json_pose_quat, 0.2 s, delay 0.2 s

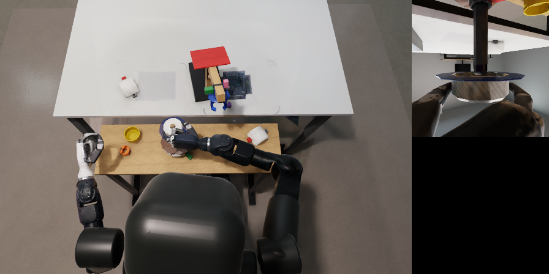R 430 101 123, 80 54 -25, -56 83 0, 71, tips 0 73 171, 6 156 175, -6 102 117, -26 105 118, -44 107 116. L 384 370 144, 78 -59 22, 57 81 15, 0, tips -6 92 178, -5 120 179, 9 98 122, 27 101 123, 45 104 119. Camera 12 -37 1085, 37 1 -93, 4 -100 0
{"right": {"position": [0.430, 0.101, 0.123], "rotation": [0.584, -0.229, 0.758, 0.180], "gripper": 0.071, "thumb": [0.000, 0.073, 0.171], "index": [0.006, 0.156, 0.175], "middle": [-0.006, 0.102, 0.117], "ring": [-0.026, 0.105, 0.118], "little": [-0.044, 0.107, 0.116]}, "left": {"position": [0.384, 0.370, 0.144], "rotation": [0.756, 0.245, 0.577, -0.188], "gripper": 0.000, "thumb": [-0.006, 0.092, 0.178], "index": [-0.005, 0.120, 0.179], "middle": [0.009, 0.098, 0.122], "ring": [0.027, 0.101, 0.123], "little": [0.045, 0.104, 0.119]}}

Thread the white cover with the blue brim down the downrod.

{"right": {"position": [0.428, 0.102, 0.108], "rotation": [0.578, -0.231, 0.761, 0.182], "gripper": 0.026}, "left": {"rotation": [0.756, 0.244, 0.577, -0.188], "index": [-0.005, 0.119, 0.179]}}
